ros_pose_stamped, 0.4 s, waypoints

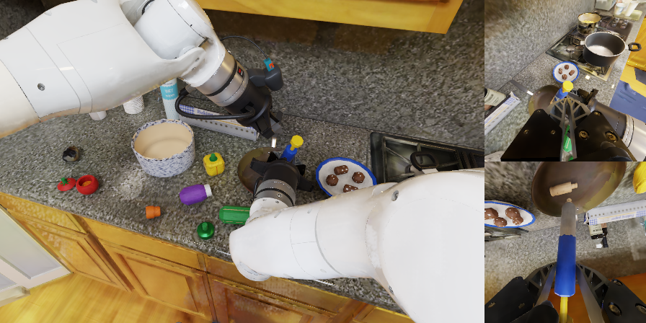R 588 -22 182, 97 -7 -23, 12 97 22, 27. L 543 9 290, 31 -55 -78, -88 -47 -2, 0. Camera 87 -15 668, 68 15 -72, 21 -98 0
right_pose: {position: {x: 0.5883, y: -0.0217, z: 0.1816}, orientation: {x: 0.117, y: 0.776, z: 0.049, w: 0.618}}
right_gripper: {position: 0.0272}
left_pose: {position: {x: 0.5429, y: 0.0086, z: 0.2897}, orientation: {x: 0.805, y: -0.489, z: 0.292, w: 0.164}}
left_gripper: {position: 0.0000}

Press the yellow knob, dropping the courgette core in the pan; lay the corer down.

right_pose: {position: {x: 0.5882, y: -0.0217, z: 0.1815}, orientation: {x: 0.122, y: 0.777, z: 0.049, w: 0.616}}
right_gripper: {position: 0.0000}
left_pose: {position: {x: 0.5474, y: -0.0019, z: 0.2884}, orientation: {x: 0.811, y: -0.475, z: 0.296, w: 0.171}}
